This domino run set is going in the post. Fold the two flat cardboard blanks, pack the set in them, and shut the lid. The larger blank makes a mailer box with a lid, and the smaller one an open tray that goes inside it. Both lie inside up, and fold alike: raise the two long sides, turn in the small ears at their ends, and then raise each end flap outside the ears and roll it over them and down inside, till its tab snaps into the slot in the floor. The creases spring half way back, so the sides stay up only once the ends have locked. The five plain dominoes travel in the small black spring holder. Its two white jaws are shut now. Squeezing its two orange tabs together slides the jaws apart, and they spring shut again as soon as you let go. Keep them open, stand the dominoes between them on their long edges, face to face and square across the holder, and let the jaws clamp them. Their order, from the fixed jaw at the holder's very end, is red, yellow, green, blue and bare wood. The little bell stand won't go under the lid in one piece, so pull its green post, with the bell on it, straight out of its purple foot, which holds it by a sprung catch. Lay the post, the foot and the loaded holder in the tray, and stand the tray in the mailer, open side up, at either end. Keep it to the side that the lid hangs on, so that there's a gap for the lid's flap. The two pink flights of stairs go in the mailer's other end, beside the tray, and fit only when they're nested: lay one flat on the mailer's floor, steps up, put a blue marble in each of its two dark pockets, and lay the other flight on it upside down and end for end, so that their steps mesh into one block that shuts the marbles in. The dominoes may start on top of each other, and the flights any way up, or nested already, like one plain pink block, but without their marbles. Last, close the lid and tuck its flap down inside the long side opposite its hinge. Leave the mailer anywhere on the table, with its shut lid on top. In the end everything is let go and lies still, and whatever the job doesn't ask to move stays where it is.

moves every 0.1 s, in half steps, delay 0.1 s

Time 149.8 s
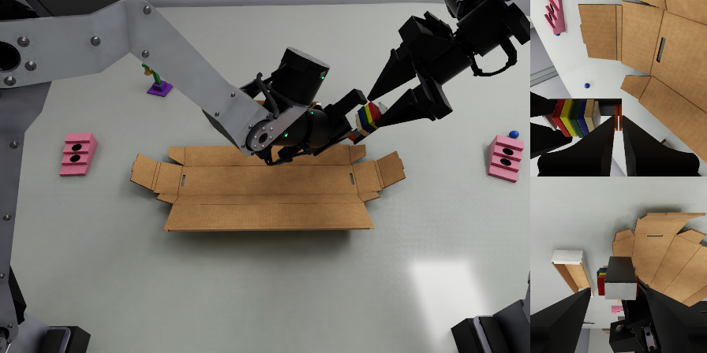C552 R542596357437578499498497400060 L536604356569554547438578501007

hold
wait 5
R494510502
R488518500
R487520499
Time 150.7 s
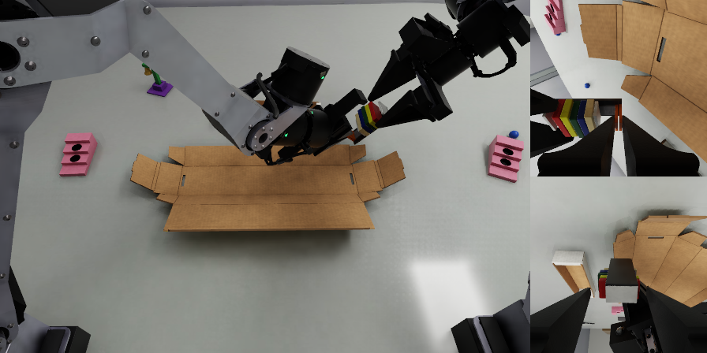C552 R542597358437578499498498400060 L536604357569554547438578501007

R491512497
R493510500
R491510501
R488512500
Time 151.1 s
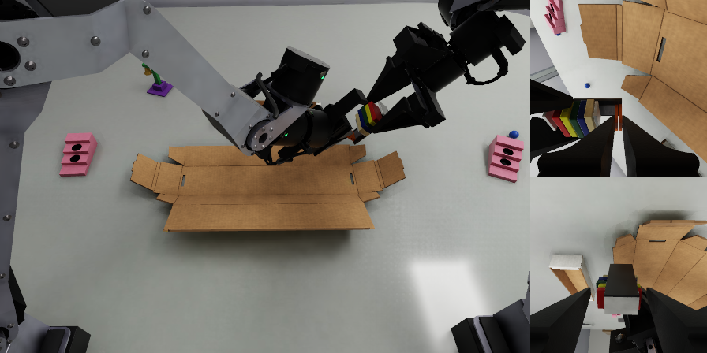C552 R541599358437578499498497400060 L536604357569554547438578501007

R488512500
R490512499
R494506499497500499480
R497502499497500499480
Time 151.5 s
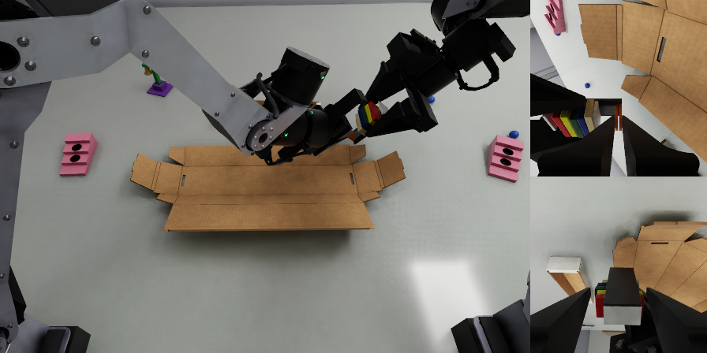C552 R539602358437578499498497400056 L536604357569554547438578501007

R497500502500500500489
R496498500
hold
R497498499
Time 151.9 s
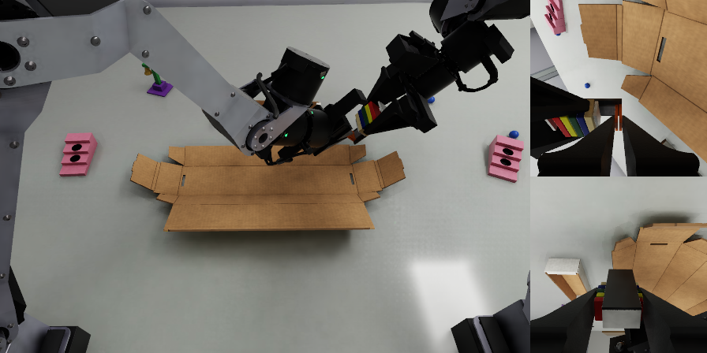C552 R539602357437578498498497400042 L536604357569554547438578501007

R497498499500500500518
R498498501500500500518
R498500501500500500511
hold
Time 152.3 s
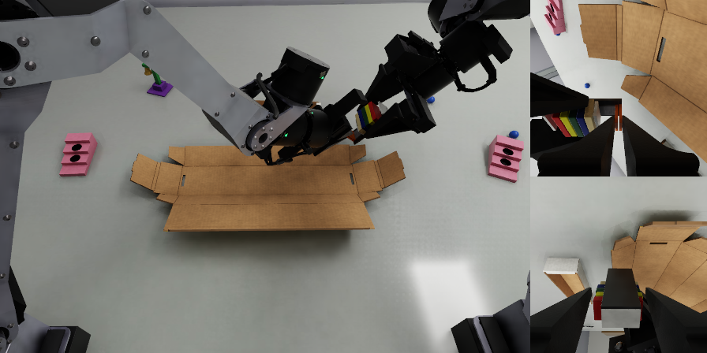C552 R539602357437578498499496400059 L536604357569554547438578501007

hold
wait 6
R516480499
R531460499
R540450503
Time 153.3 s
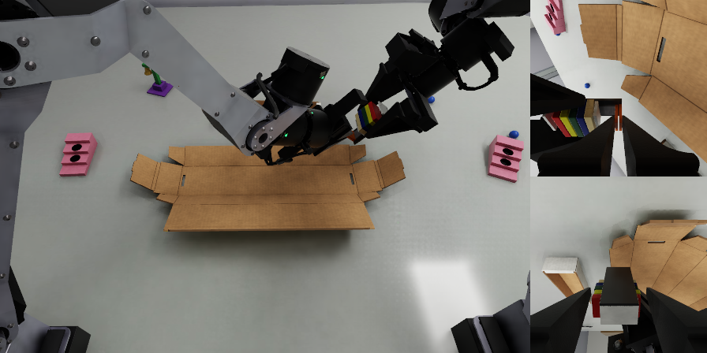C552 R539601357437578497499495400060 L536604357569554547438578501007

R541448504
R535466503503502501490 L481498515504500514494
R530484502502502499490 L461494528507498529494
R517496501500500500494 L449488540508494535494
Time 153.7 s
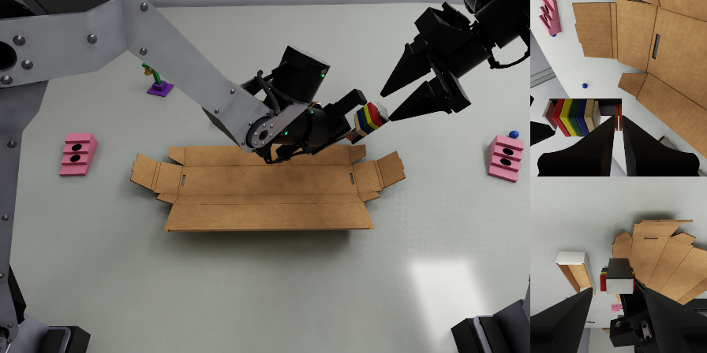C552 R547593357437578498498496400054 L534604358566558548433574503007

R507498500 L452486540510496534494
L455490536510498534494
L455494536509496537494
L455498536509496537494
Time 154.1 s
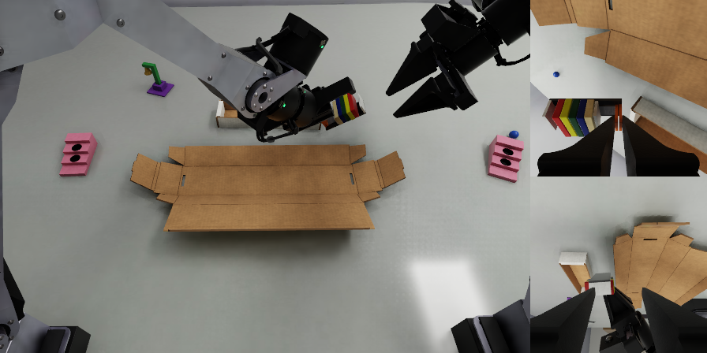C552 R548592357437578498498496400050 L524602365548569554416554506007

L459500536508496535494
L456504535508496535494
L457510533508496535494
L473510520504498521494
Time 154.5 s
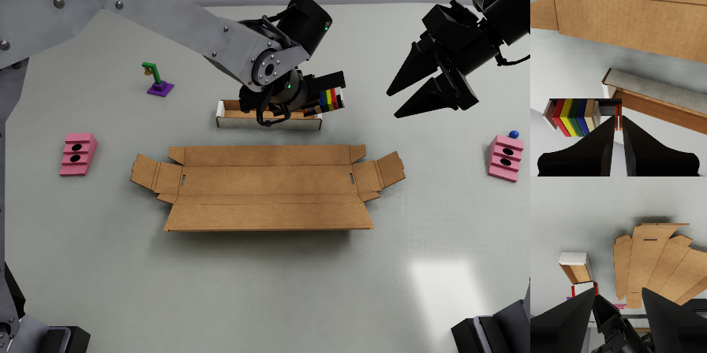C552 R548592357437578498498496400050 L516601373529573561406532507007

L478510517503498519494
L473512520504498524494
L473512520504498524494
L482510512503498515494
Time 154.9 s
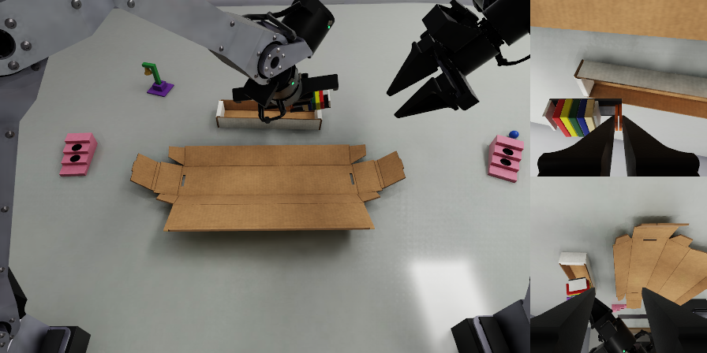C552 R548592357437578498498496400050 L511602377517574565402517506007

L487508509502498511494
L487508509501500513494
L484510508501500513494
L482510509501498513494
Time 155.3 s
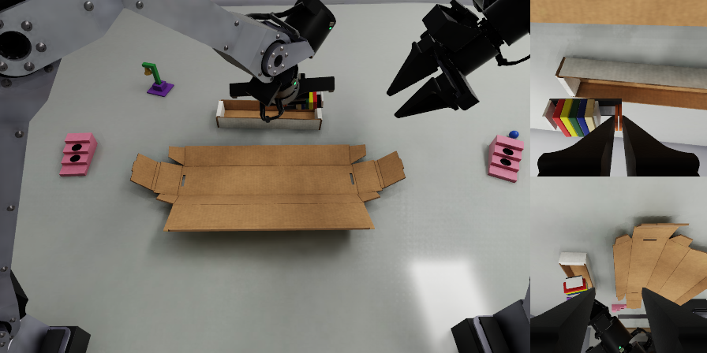C552 R548592357437578498498496400050 L509603379511574567401509506007

L482510509501498513494
L485510510501500513494
L487510506499500510494
L492508503
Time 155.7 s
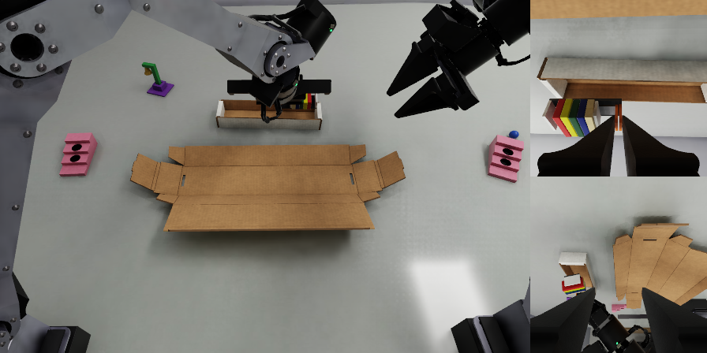C552 R548592357437578498498496400050 L506604381505573568400502505007

L493506500
L494504499
L494506499
L494506499
L496504500
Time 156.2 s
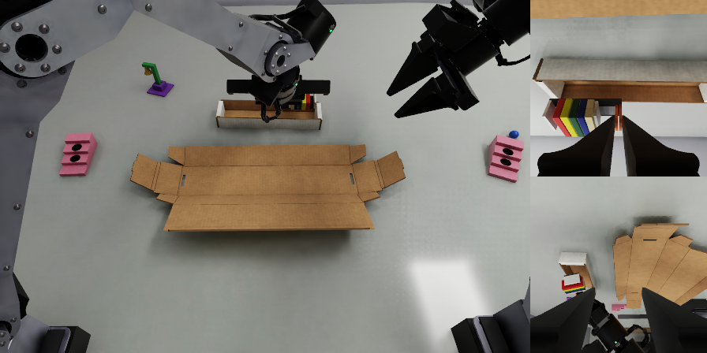C552 R548592357437578498498496400050 L506604381504573568400501505007

L497504499
hold
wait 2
L498510501
L496520500501498502494
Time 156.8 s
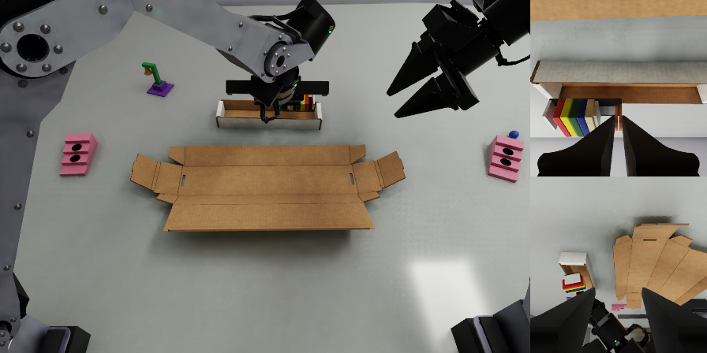C552 R548592357437578498498496400050 L506605381504574568400500505007

L496524498
L500526493
L505524492
L507522496
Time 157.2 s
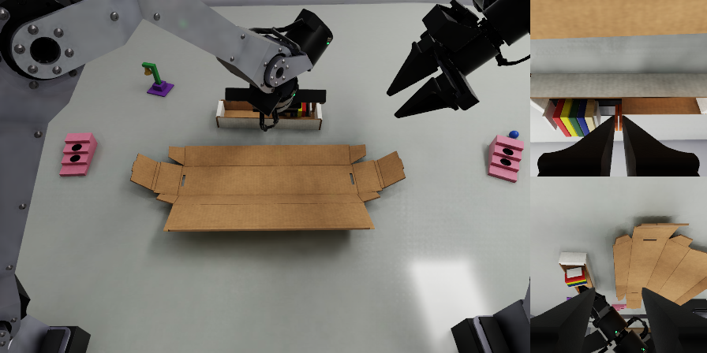C552 R548592357437578498498496400050 L504609381502574568400499504007

L509516496
L509510499493500497494
L508508502489500498494
L508504502486500497494
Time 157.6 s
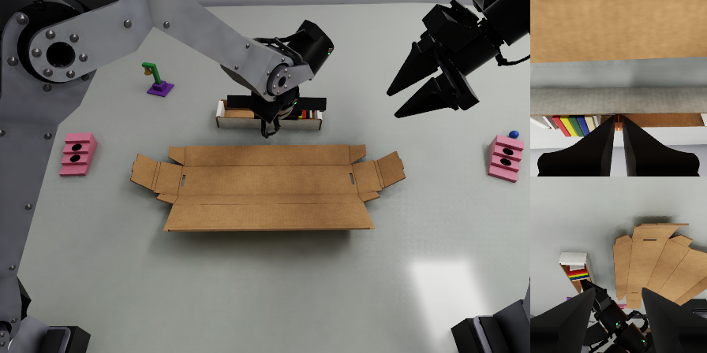C552 R548592357437578498498496400050 L505612380501575567400498505007

L505502504486498497494
L504502507486498497494
L506502506487500499494
L506502506486498500494
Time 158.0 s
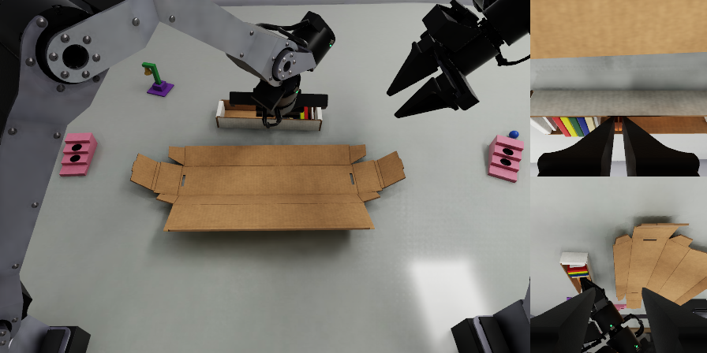C552 R548592357437578498498496400050 L506613380502582558400498505007

L507502503484498498494
L509502503489500498514
L512502504492500498500
L511502502494500499500
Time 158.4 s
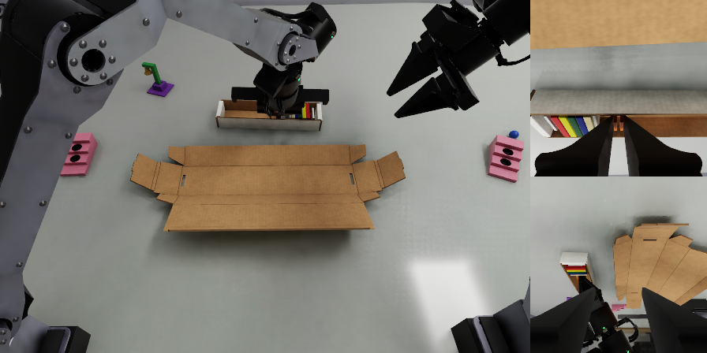C552 R548592357437578498498496400050 L507614381502586550400499505014

L506502501497498499495
L502502499499498498495
hold
hold
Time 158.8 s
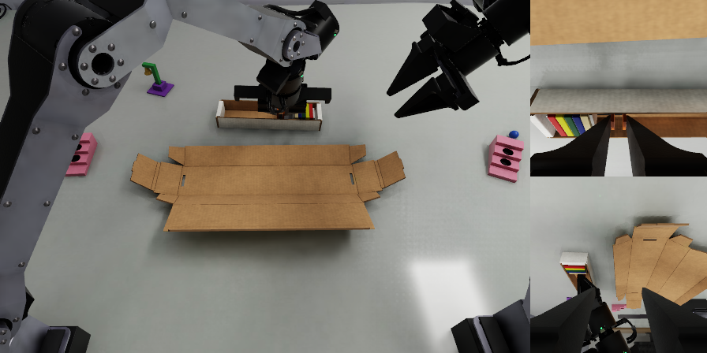C552 R548592357437578498498496400050 L508614381501587549400499505015

hold
hold
L502500499499500498513
L502500499499500498513
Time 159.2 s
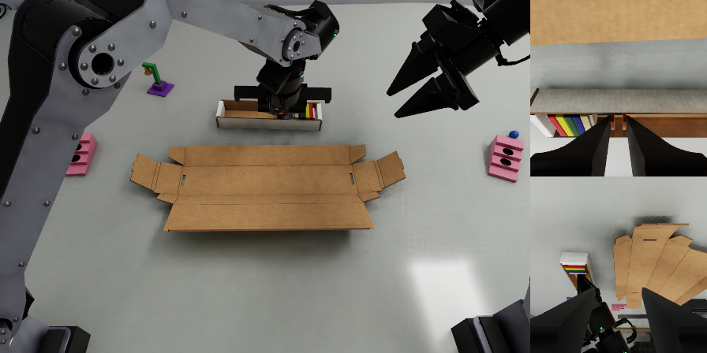C552 R548592357437578498498496400050 L508614381502587549400499505018

L500498500500500500507
hold
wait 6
L500476488
L498452475
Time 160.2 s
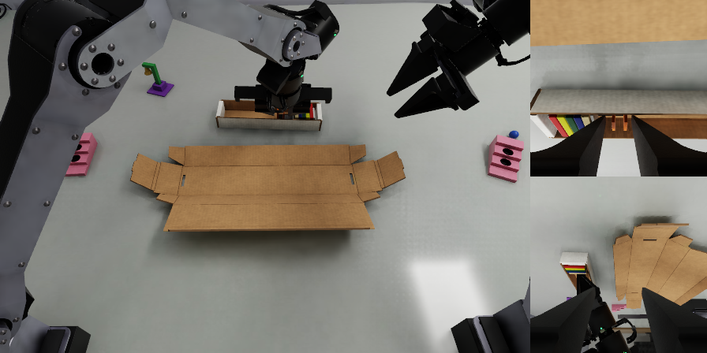C552 R548592357437578498498496400050 L508614381502588548400499505027

L480436480503502498500
L465436489508506497500
L441460505509508499500
L426482519509508499500
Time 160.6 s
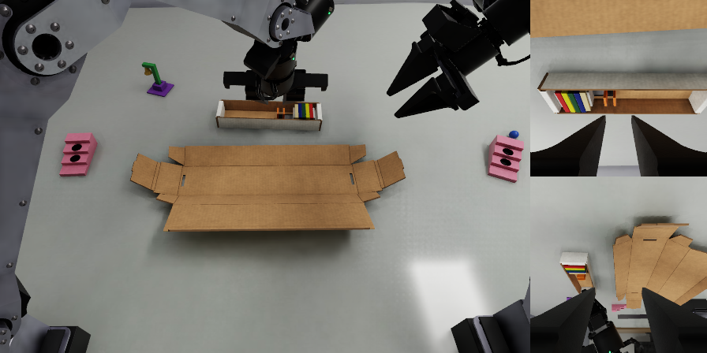C552 R548592357437578498498496400050 L503603378504586551400500508027

L424492523508506497500
L453498512
L454500510504504500513
L449498516509510499513
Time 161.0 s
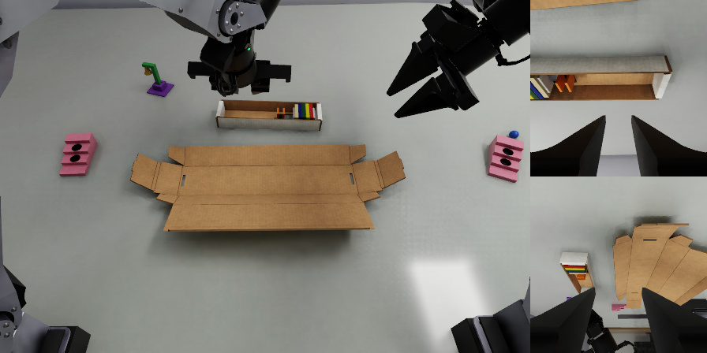C552 R548592357437578498498496400050 L490601382506583555401500511030

L428498525511508498507
L449502514506504498500
L453504512505504497500
L450504515508510497500
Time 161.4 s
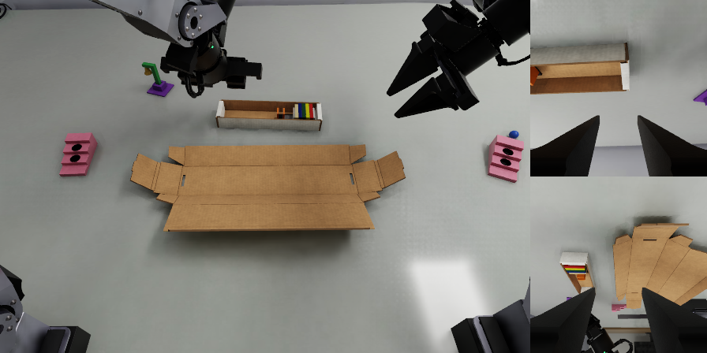C552 R548592357437578498498496400050 L480601386510580559401501516040

L426504526511506498500
L450504515
L455508512504504500500
L450508518508510497500
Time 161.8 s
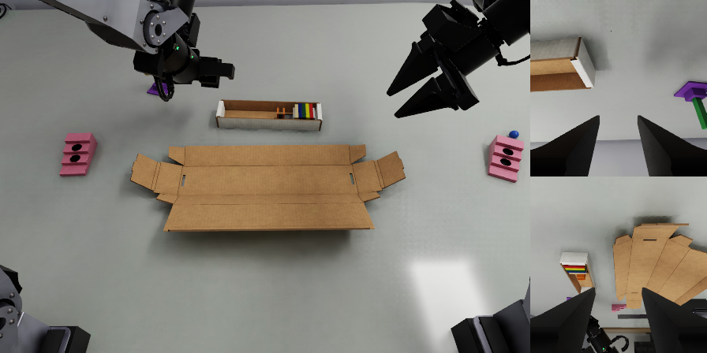C552 R548592357437578498498496400050 L469602390514577563402501521040

L426510526511506498500
L449510514506502498500
L457512511504504500500
L451516517508510497500
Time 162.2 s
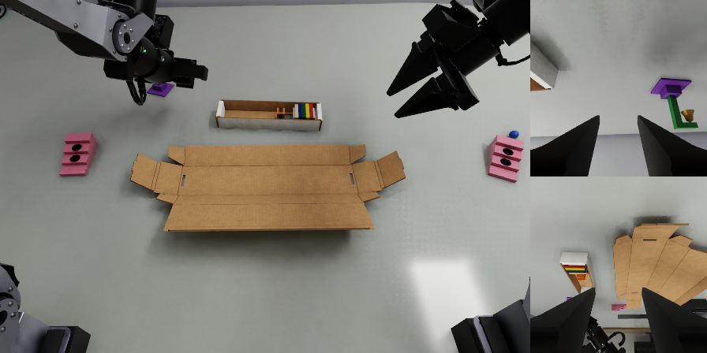C552 R548592357437578498498496400050 L458603394518573566403501525040

L433518525509506499500
L449520514
L468518509503504498500
L476514511506508498500
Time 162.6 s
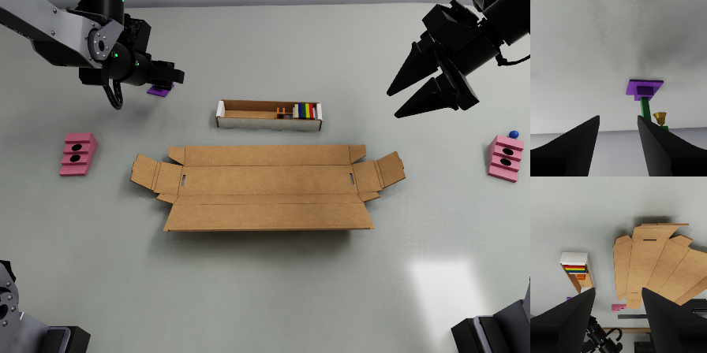C552 R548592357437578498498496400050 L448605398521570569404500529040

L466518510
L474516507502502499500
L483510506
L483506506503502501500
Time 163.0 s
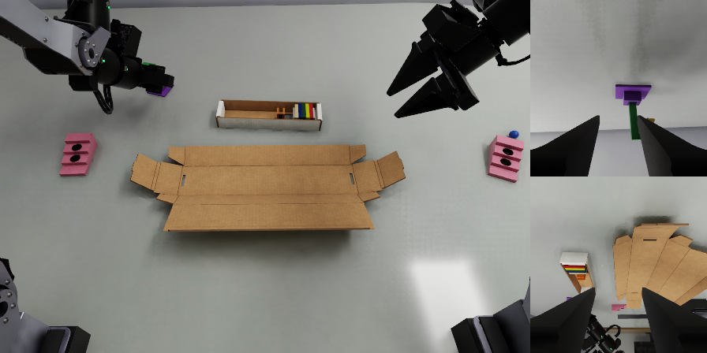C552 R548592357437578498498496400050 L444608399524568570405500532040

L485506507
L487508506504502500500
L487508506
L486506504502502499500
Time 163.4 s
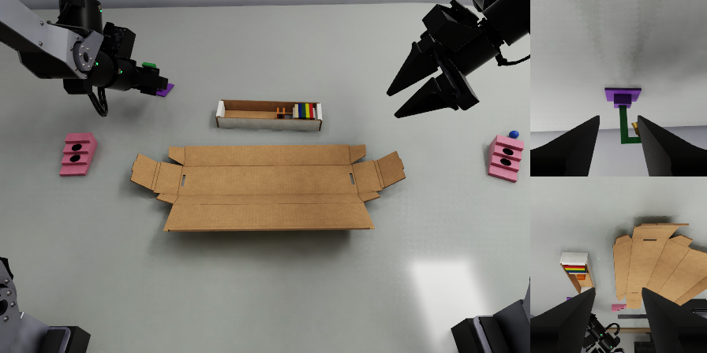C552 R548592357437578498498496400050 L441609401524566571405500533040

L494506502
hold
hold
hold
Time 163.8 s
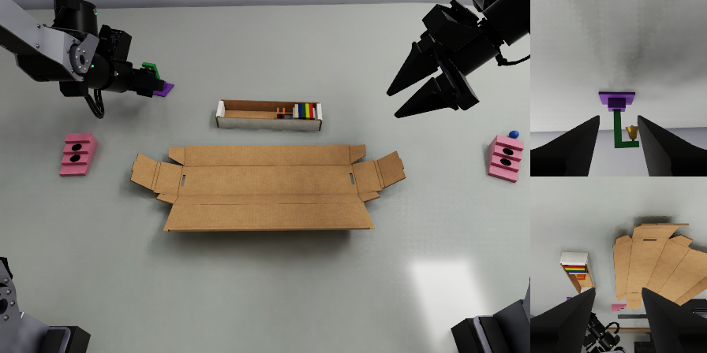C552 R548592357437578498498496400050 L439610401525566571406500533040

hold
L504506509
L506514517
L507518519
L506516517
L509510513501502502500
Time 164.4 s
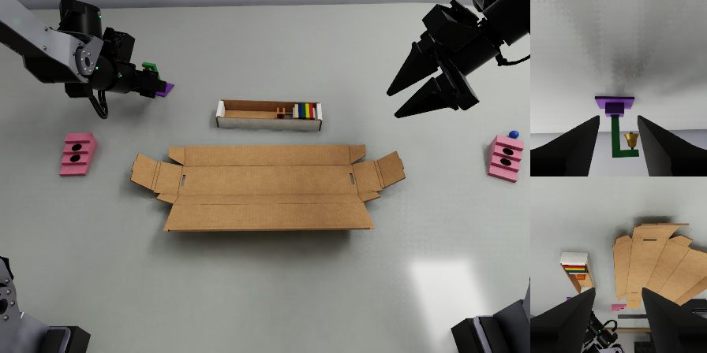C552 R548592357437578498498496400050 L440613403525566570406500533040

L506508513
L506508513
L506510513
L508508512
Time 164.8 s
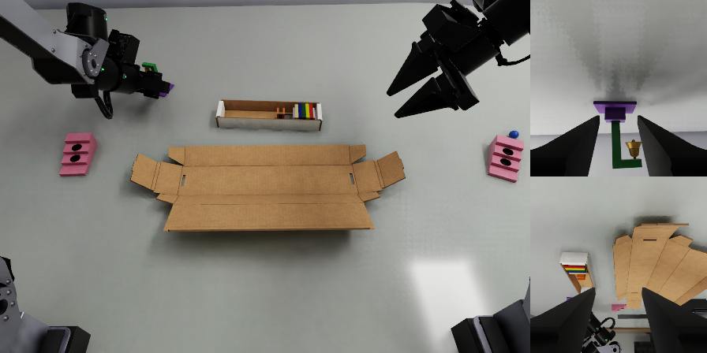C552 R548592357437578498498496400050 L441615406526566570406500534040

L505504508
L504502507
L502500503500500500472
L501500502500500500472
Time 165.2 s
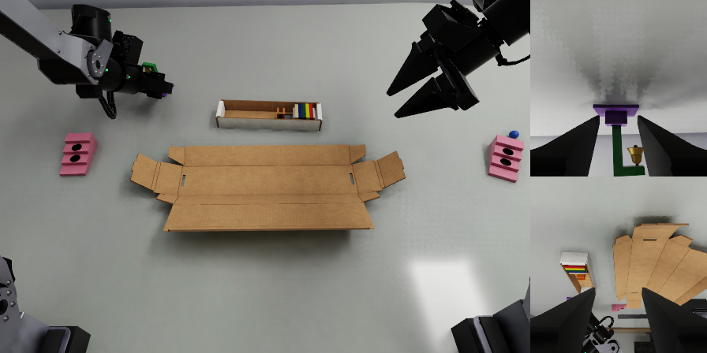C552 R548592357437578498498496400050 L441616407526566570406500535034

L501500502500500500484
L501500502500500500491
L500500500500500500491
L502500499500500500491
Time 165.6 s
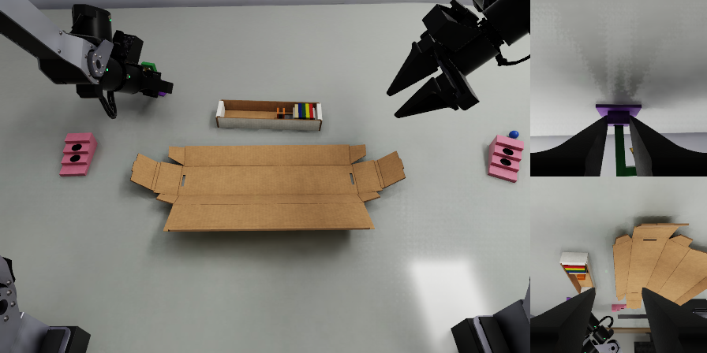C552 R548592357437578498498496400050 L441616407526566570406500535022

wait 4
R488494503476522504500 L512472492500504500490
R474488505451546505500 L524444485500508500490
R468488506444552505500 L557436463503520498490
R467488505445552507500 L581444445506530498490
R468490506444552505500 L596464428502534499490
